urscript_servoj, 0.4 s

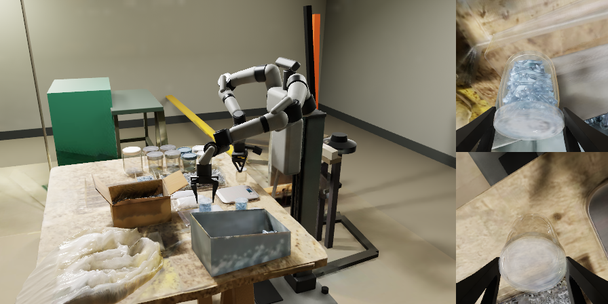R joints -70 45 -99 -133 -25 25 -62, 223 -13 73, -7 5 -100, 50 87 1, 54. L joints -66 51 -63 -69 -28 -2 -73, 532 402 149, 8 32 -94, -96 27 1, 55. Camera 917 1698 831, -32 -88 -34, -94 34 0
servoj([-1.2196, 0.7777, -1.7320, -2.3218, -0.4371, 0.4294, -1.0889]) # right
rq_move(101) # right
servoj([-1.1491, 0.8853, -1.0971, -1.2121, -0.4827, -0.0344, -1.2732]) # left
rq_move(101) # left

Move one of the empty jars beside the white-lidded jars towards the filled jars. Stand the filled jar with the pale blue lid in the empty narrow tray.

servoj([-1.2515, 0.7578, -1.7580, -2.2955, -0.4013, 0.4277, -1.0598]) # right
rq_move(132) # right
servoj([-1.1369, 0.8523, -1.0613, -1.1495, -0.5107, -0.0695, -1.2717]) # left
rq_move(130) # left
